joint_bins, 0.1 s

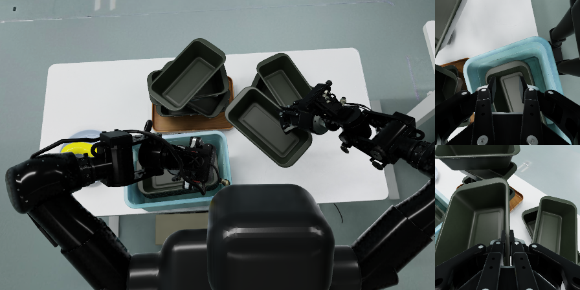R joints 112 -50 -39 102 -71 11 2, 437 -157 260, 52 47 -71, 68 -73 1, 8. L joints -122 37 29 -116 104 -30 -23, 290 75 248, 17 -33 -93, -94 22 -25, 39. Camera 6 41 1227, 33 -1 -94, -5 -100 -1

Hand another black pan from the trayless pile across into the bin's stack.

128 128 128 128 129 128 127 0 129 116 124 138 143 141 126 110
